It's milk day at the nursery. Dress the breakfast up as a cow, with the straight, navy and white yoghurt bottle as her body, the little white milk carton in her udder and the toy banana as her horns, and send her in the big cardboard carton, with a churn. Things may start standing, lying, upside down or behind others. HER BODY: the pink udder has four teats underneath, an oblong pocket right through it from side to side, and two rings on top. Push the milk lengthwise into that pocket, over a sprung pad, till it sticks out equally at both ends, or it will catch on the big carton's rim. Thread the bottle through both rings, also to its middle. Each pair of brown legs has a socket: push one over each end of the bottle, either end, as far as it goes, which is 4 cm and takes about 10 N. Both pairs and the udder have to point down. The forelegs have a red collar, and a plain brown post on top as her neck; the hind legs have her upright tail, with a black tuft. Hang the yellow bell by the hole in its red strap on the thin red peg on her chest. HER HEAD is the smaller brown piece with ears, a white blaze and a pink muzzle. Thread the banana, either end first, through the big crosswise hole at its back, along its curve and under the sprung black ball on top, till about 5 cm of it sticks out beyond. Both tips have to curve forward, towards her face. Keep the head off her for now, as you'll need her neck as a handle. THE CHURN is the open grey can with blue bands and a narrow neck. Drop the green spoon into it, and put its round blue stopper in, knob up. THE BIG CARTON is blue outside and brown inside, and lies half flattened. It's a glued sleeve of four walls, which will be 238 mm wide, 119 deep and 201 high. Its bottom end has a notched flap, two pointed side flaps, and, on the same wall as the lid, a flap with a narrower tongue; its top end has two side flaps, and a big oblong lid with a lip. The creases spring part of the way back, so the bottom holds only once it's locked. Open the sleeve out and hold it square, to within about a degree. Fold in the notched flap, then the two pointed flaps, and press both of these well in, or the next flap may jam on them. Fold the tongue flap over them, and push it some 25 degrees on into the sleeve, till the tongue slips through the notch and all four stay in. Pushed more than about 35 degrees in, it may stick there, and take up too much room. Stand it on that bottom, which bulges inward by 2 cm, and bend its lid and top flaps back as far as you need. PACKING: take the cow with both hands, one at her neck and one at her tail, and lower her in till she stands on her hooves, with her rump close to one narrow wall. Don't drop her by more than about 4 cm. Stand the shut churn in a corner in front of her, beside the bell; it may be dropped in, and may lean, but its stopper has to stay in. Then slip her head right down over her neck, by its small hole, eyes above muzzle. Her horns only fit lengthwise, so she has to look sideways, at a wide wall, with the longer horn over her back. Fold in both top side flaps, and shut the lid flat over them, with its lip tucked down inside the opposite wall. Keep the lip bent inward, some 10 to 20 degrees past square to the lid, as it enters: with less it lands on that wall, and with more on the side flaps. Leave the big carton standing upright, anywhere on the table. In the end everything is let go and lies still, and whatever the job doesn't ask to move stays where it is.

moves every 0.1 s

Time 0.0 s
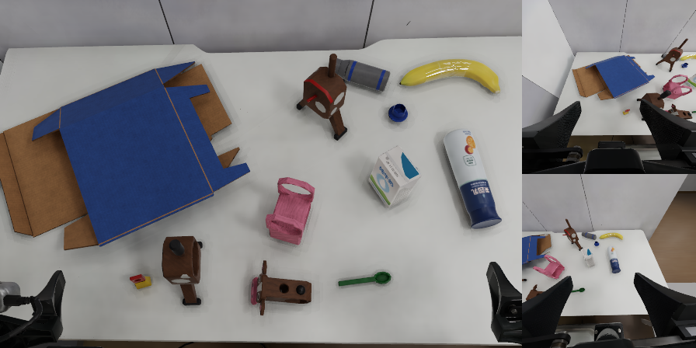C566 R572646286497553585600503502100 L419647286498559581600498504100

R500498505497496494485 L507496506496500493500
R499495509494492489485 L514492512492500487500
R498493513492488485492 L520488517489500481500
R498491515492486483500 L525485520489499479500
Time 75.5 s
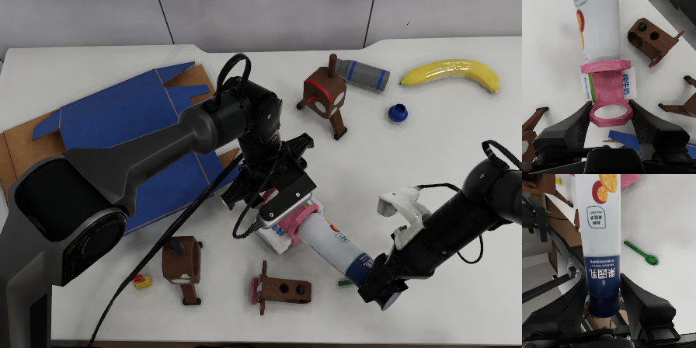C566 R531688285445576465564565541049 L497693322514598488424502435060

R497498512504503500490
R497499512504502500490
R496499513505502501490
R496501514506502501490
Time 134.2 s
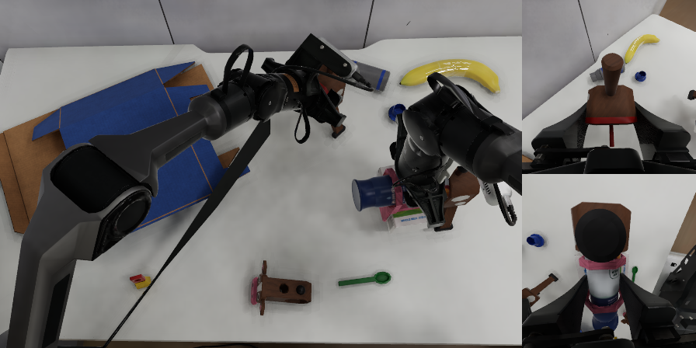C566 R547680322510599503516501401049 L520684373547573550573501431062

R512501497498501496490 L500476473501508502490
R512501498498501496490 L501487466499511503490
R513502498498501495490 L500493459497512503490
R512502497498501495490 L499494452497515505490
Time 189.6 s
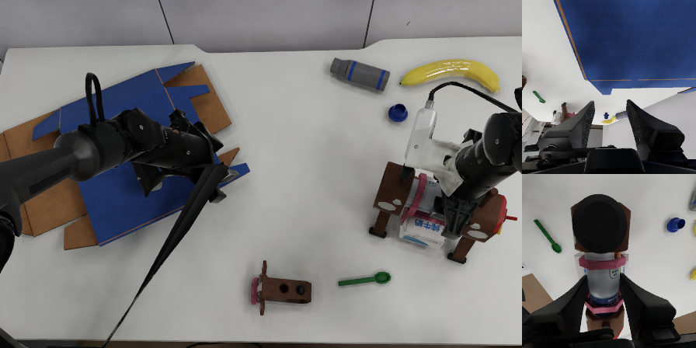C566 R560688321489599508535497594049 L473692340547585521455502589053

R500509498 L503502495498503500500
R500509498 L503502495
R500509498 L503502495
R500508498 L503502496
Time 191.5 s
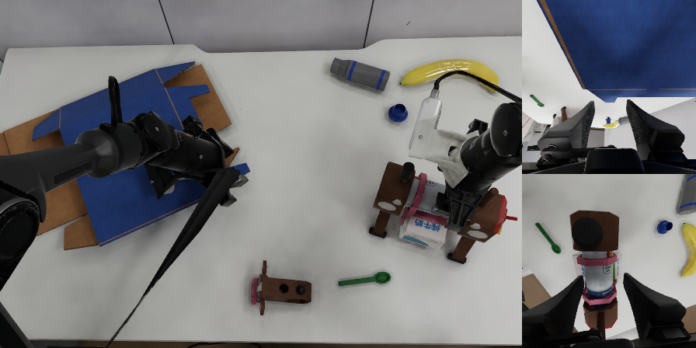C566 R560682323488599510535495594064 L477699340548586518457505590053

R503472490496499499500 L509508502
R503475490496499499500 L508508501
R503482490496499499500 L507506501
R503485490496499499500 L506505500
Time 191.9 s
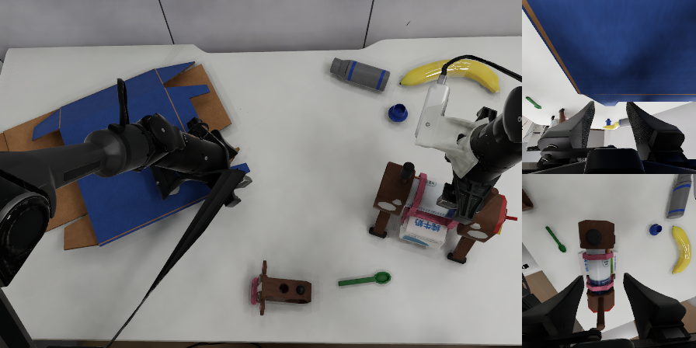C566 R560675323487599510535495593064 L478701340548586518457505590053

R503487490496499499500 L506505501
R503489490496499499500 L506505501
R503490490496499499500 L506504500501502500492
R503490490496499498500 L505502499501502500492
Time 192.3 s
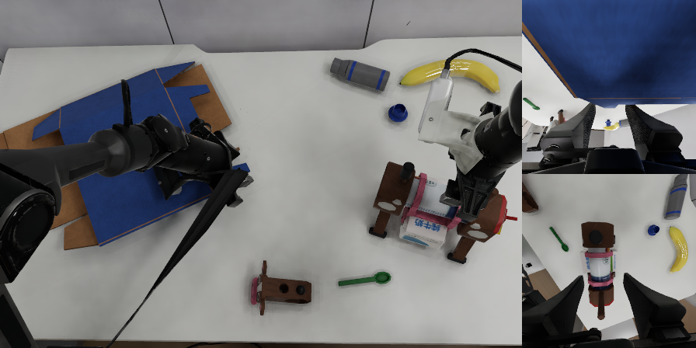C566 R560671323487599510535496594064 L479702341548586518457505590048

R503492491497499498500 L504501499501502500485
R503494491497499499500 L503501498500501501485
R502495491497499499500 L503501498500501501485
R502495491496499499500 L503501498500501500485
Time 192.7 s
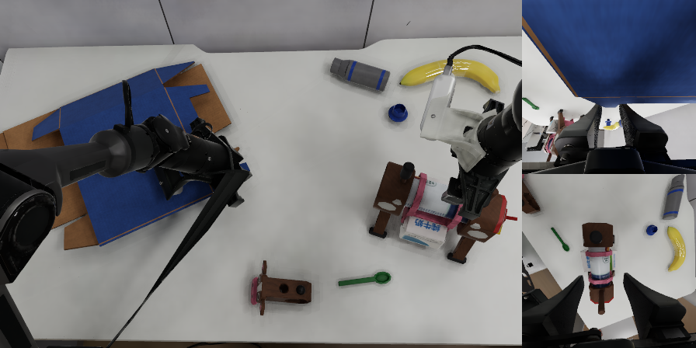C566 R560670323487599510535495593064 L479702341548586519457505590029

R503494491496499498500 L503501499500502500485
R503496491497499498500 L502501499500502501485
R502497491497499498500 L502501499500502501492
R502499491497499498500 L502501499500502501492
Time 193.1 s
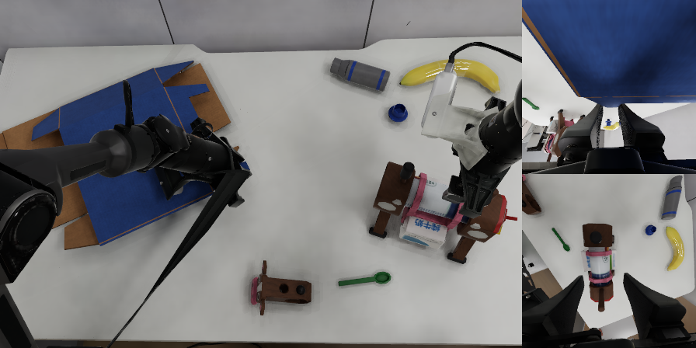C566 R560668323487599510536495593064 L479702341548586519457505590025

R503499491496499499500 L502501499500502500492
R503499491496498499500 L502501498
R502499491497498499500 L502501498
R502500491497498498500 L502501498
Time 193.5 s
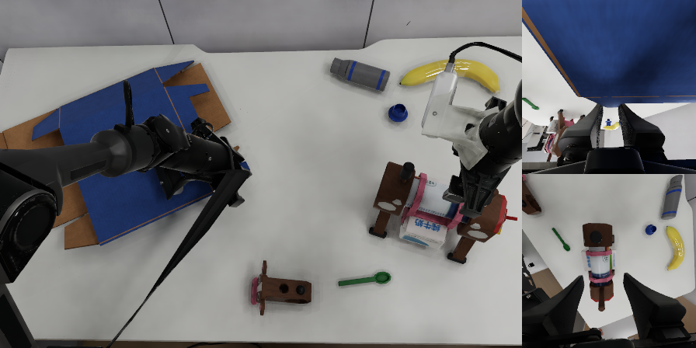C566 R560668323487599510536495593064 L480702341548586519457505590025

R502500491497498498500 L502501498
R502500491497498498500 L502501498
R503500492497499499500 L502501498
R503500492497499499500 L502501499
R502500492497499499500 L502501499
R501500492497498499500 L502501499
R501500493497498499500 L502500499
R501500493497499499500
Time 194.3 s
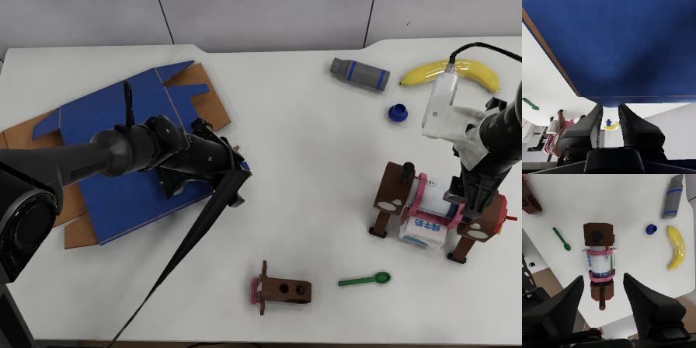C566 R560668322487599509536496593064 L480702341548586519457505590025

R502500493497499499500
R502500494497499499500
R502500494497499499500
R501500494498499499500
R501500494
R501500494
R502500494498499499500
R502501494497499499500
R501501495497499499500
R501501495
R501501496
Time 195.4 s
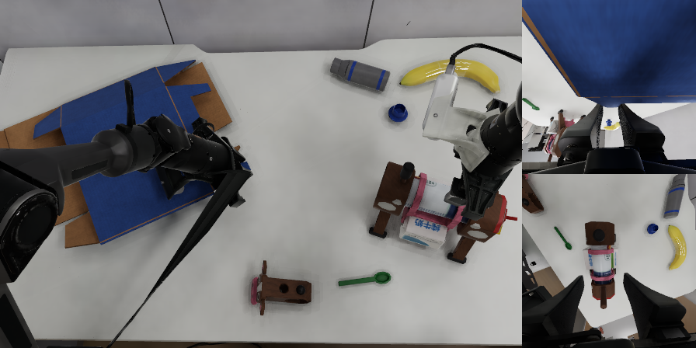C566 R561668322487599509536496593064 L480702341548586518458504590025

R501501496
R501501496
R501501496
R502501496
R501501496
R501501497
R501501498
R501501498
R501501498
R501501498
R500501498
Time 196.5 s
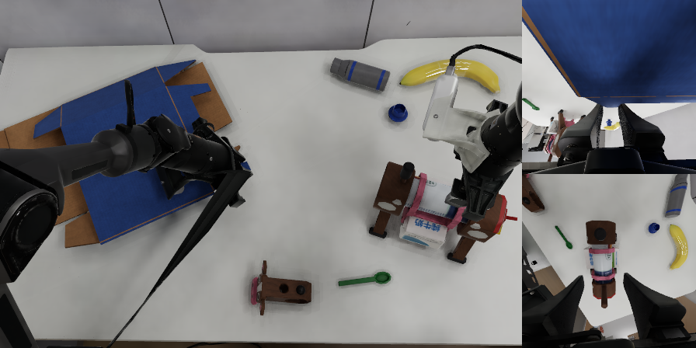C566 R561668321488599508535497593064 L480702341548586518458504591025

R500501498
hold
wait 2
L499497486500505500490
L499493473500510500490
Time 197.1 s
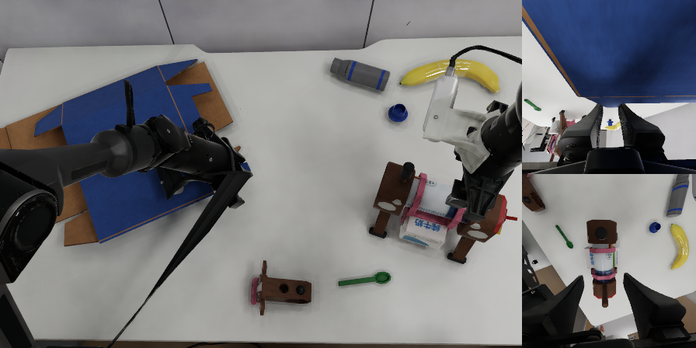C566 R561668321488599507535498594064 L480702340548586517461503592025

L498493461500515500490
L498494456499515499490
L497497455499515499490
L496499455499515500490
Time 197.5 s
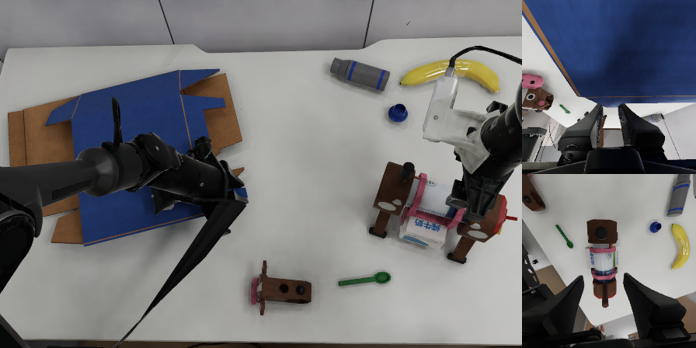C566 R561668321488599507535498594064 L479700327551586508479503598025

L494500455499515500490
L493500456499515500490
L491500456499516499490
L490500457499516499490
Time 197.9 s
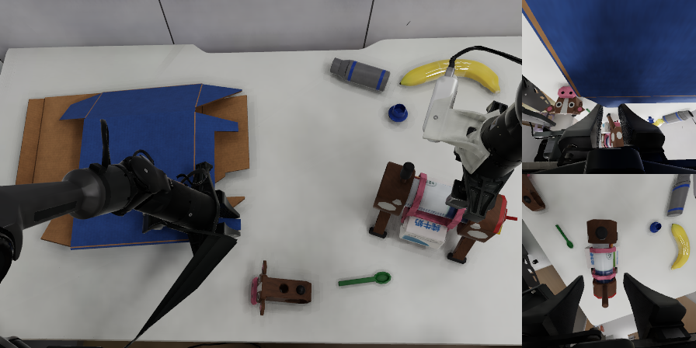C566 R561668321488599507535498594064 L476700313551586498498503600025

L489500459499516499490
L489500463499514500490
L491500471499510500490
L492500476499509500490
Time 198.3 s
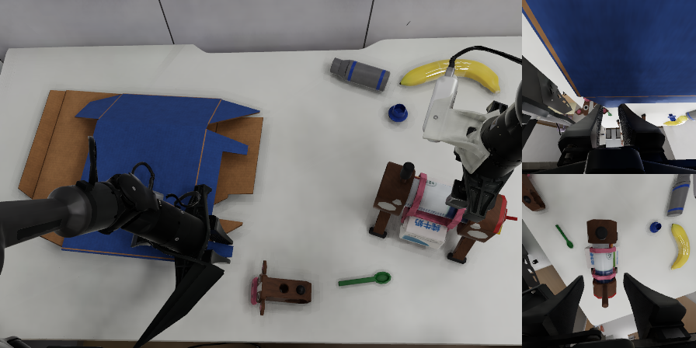C566 R561668321488599507535498594064 L474700303551586490513504599025

L492501479499508500490
L492501481499508500490
L492501483499506500490
L493501485499505500490
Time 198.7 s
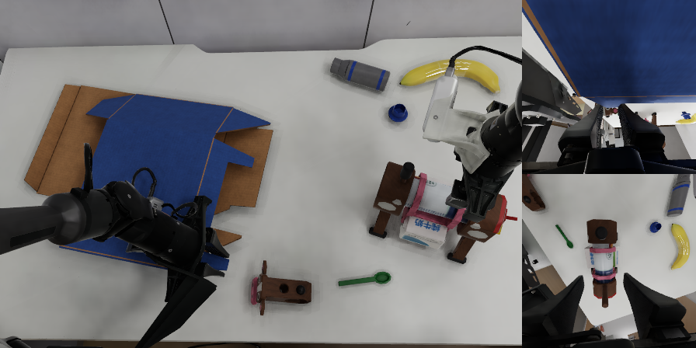C566 R561668321488599507535498594064 L472700299550585486522503597025

L494501489499503500490
L494503490499502500490
L494504491499502500490
L494506490499502500490
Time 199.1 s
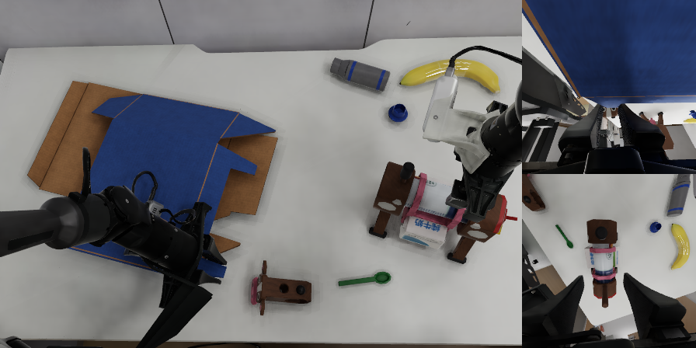C566 R561668321488599507535498594064 L471700296549586484527503596025

L496505493
L497504495
L497503497
L497503497
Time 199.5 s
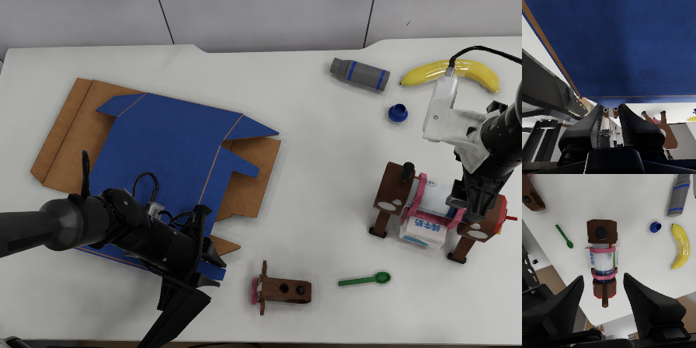C566 R561668321488599507535498594064 L471700296549585483529502596025

L497503497498498501490
L497503497498498501490
L497503497498497501490
L497503497498497501490
L496503497498497501490
L496503497498497501490
L496503497498497501490
L496503497498497501490
L496503497498497501490
L497503498498498501490
L498502499
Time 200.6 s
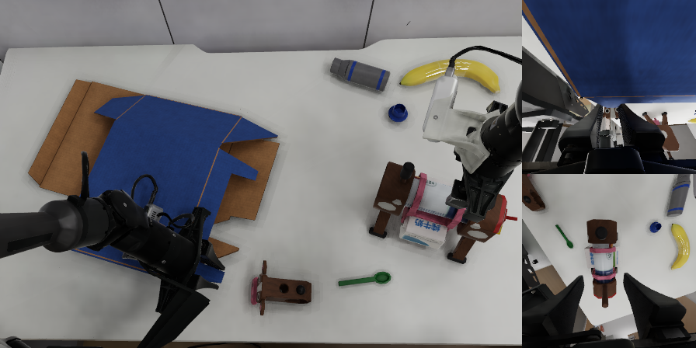C566 R561668321488599507535498594064 L470701295549585482529503596025

hold
hold
hold
L499501500499498500530
L500501500499498500530
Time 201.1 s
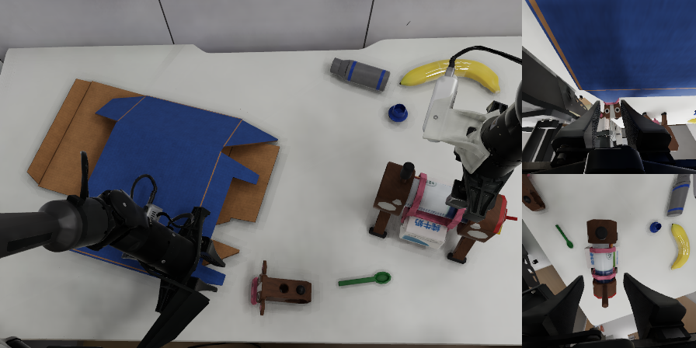C566 R561668321488599507535498594064 L470701295549585483528503596042

L494491501499499500520
L489481502
L482473506
L479470509500503499500
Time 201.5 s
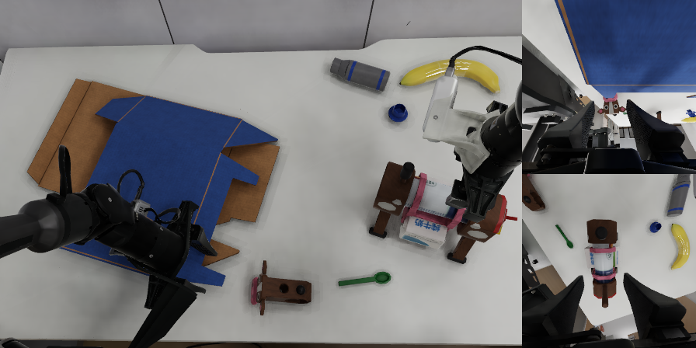C566 R561668321488599507535498594064 L466696296549585483526504596053

L472469518502505499492
L467468523503506498492
L464472522505505498485
L463476519507505498486
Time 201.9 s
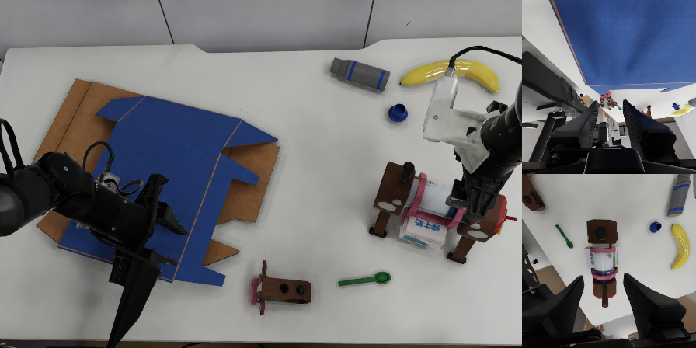C566 R561668321488599507535498594064 L455687304551585485528500596038

L465480516508505498491
L463483513509503498500
L461485512511502497500
L459487511512501497500
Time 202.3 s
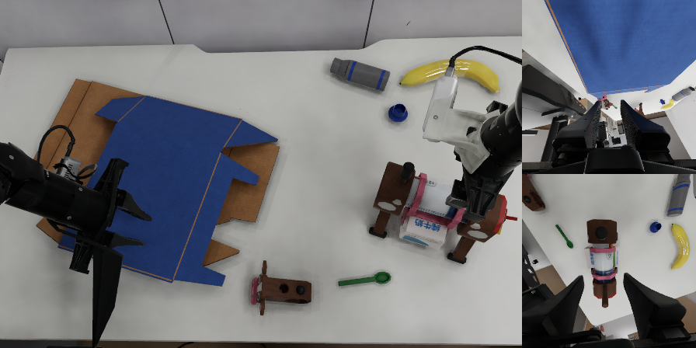C566 R561668321488599507535498594064 L444683309553585492528491596033

L459488510513501497500
L459489509514500497500
L460489508514500497500
L460490508515500497500
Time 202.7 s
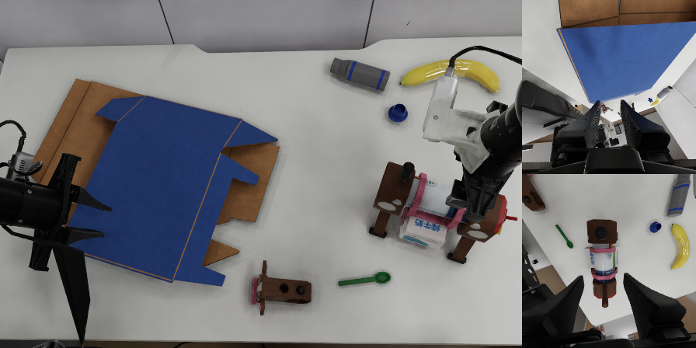C566 R561668321488599507535498594064 L427680313555583507524476594033

L461491509515499497500
L460491510515499497500
L460498510516500496500
L461505508517502495500
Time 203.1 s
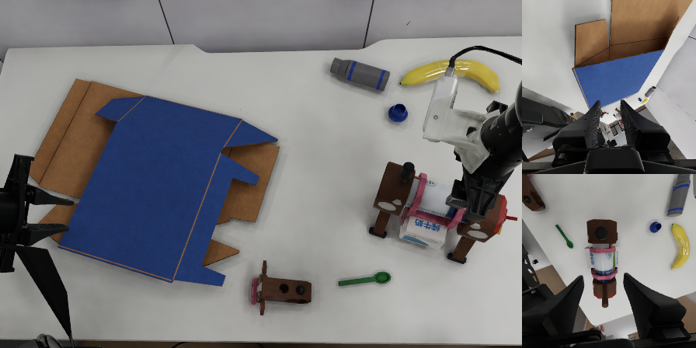C566 R561668321488599507535498594064 L413679316557579522520461590033

L470507506514502496500
L478510504513503497500
L482514503512504497500
L485518502511504497500
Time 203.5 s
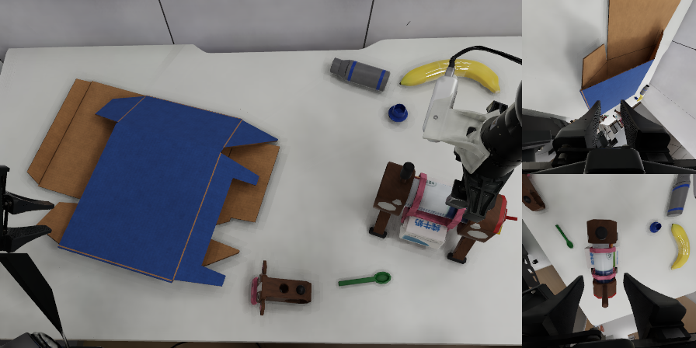C566 R561668321488599507535498594064 L406683316560574530520450584033

L488521500510504497500
L493514501507503499500
L494513500506502499500
L495513500506502499500
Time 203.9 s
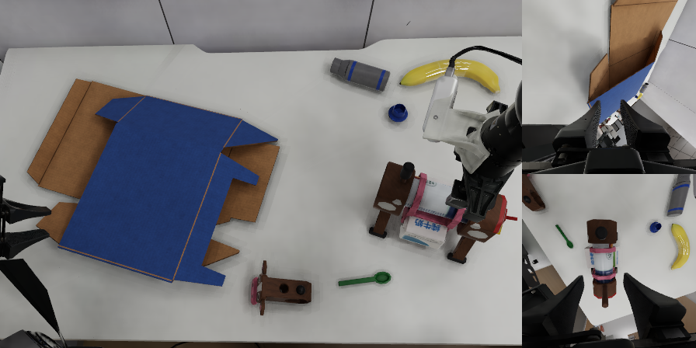C566 R561668321488599507535498594064 L403689316563570534522442579033

L495514499505502498500
L497510500504501499500
L498508500503501499500
L498507500503501499500
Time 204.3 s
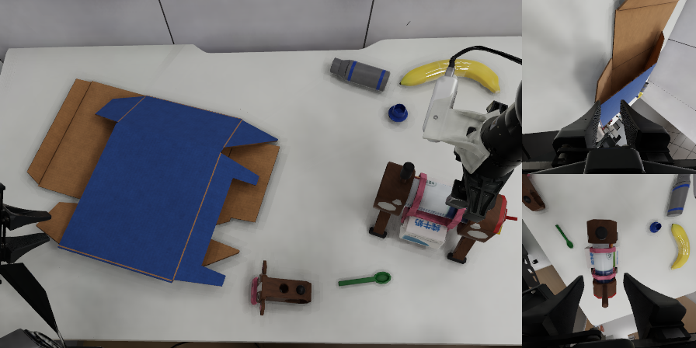C566 R561668321488599507535498594064 L401693316564568535522439576033

L498508500503501499500
L497508500504501499500
L497508500504501500500
L497507500503501500500
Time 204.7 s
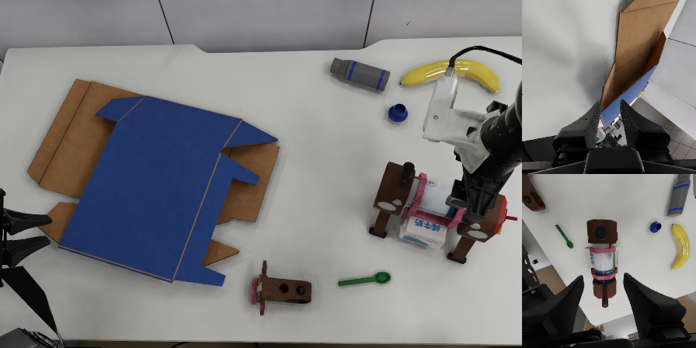C566 R561668321488599507535498594064 L400695315565566537523437574033

L498504501
L499502501
L500500502
L499500502
L499500502
L499500502
L499500502
L499500502
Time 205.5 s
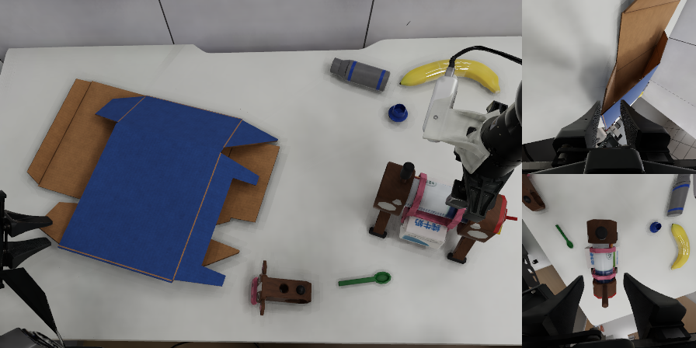C566 R561668321488599507535498594064 L400696315565566537523437574033

L499500502
hold
hold
hold
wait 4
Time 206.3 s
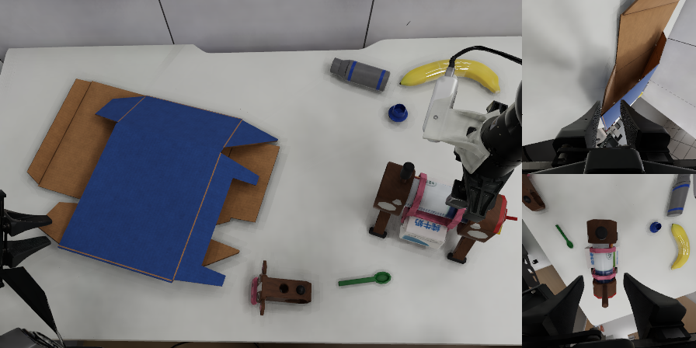C566 R561668321488599507535498594064 L400696316565566537523436573033

R488491502504498502460 L502502500
R475482505507496505460 L504505500
R467475506509495506460 L505506499
R461475506510496508469 L506508499
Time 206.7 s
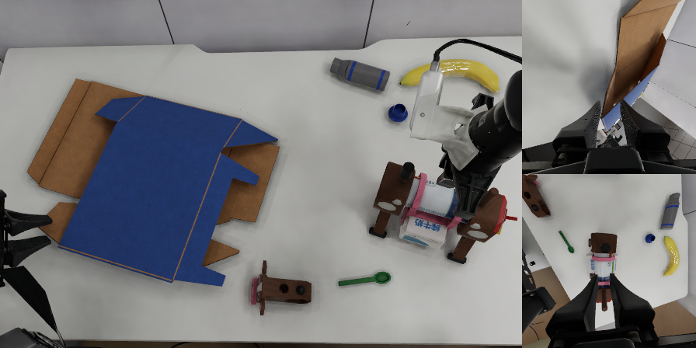C566 R554664322485598511529493595010 L400697316565566538523435573033

R457477505509497509482 L508509498
R457480503507498509500 L509509498
R455487503506498509500 L511509499
R454493502505499509500 L512508500
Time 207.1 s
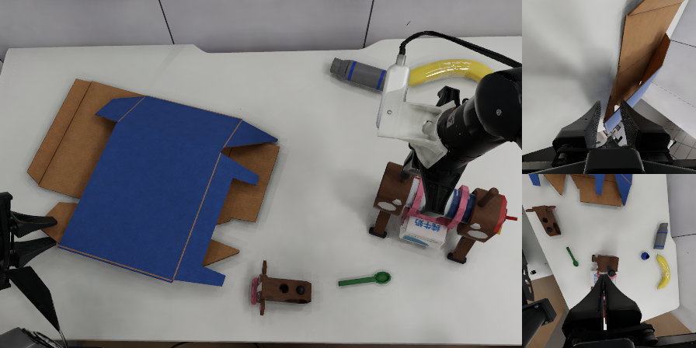C566 R543660322479597515525490596000 L401699316564566538523435573033

R454497501504499509500 L512508501500501500500
R453503500502500509500 L512509501
R453506499501500509500 L512509502
R454508499500500508500 L513509502
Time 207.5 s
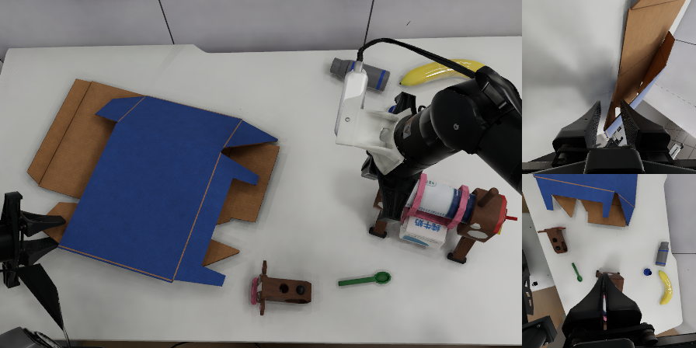C566 R527661322471594516522490597000 L403702318564566539523435572033

R454510498499500508500 L513509502
R454510497499500508500 L513509502
R454509498499500508500 L513509502
R453509498499500508500 L513508502
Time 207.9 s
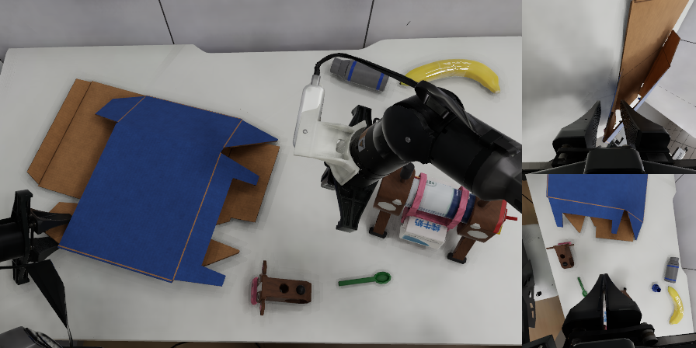C566 R513666320465593513519493598000 L406705320564566539524435572033

R453509499499500509500 L513508502
R454509499500500509500 L513508502
R453509500500500509500 L511504502499500499468
R453509500500500509500 L509500501499500499468
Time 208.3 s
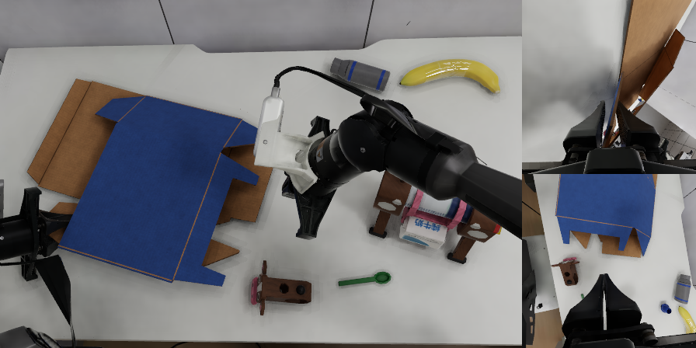C566 R499671318459591511516496599000 L408705322565564541522433571010

R454509501500500510500 L507498500499500499482
R454509502500499510500 L505504495495501501500
R453510503500499510500 L505504495494501501500
R454509503500499510500 L505503496494501501500
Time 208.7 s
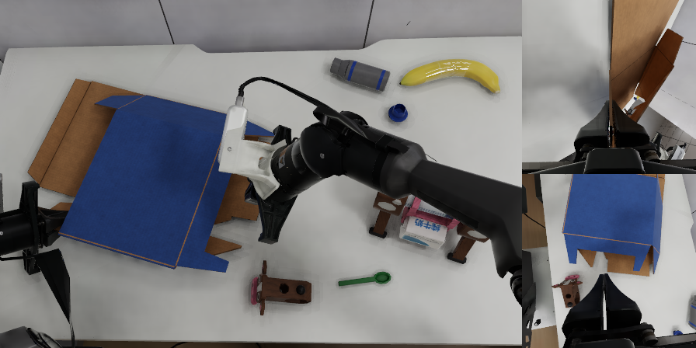C566 R486675318453588508515498599000 L409703324565563542521431570003

R468504502501500508500 L505502496495501501498
R482499503501501506500 L505500497495501501498
R492496503501501504500 L506498498496502501498
R495495504501502503500 L506497499496502501498
